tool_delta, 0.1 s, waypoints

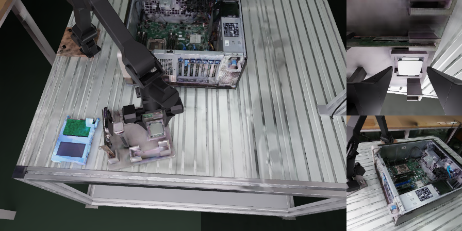R -62 714 330, 7 94 -33, 98 0 21, 60. Camera 749, 0 89 46, 100 0 0

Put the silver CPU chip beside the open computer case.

R500500507500500498501
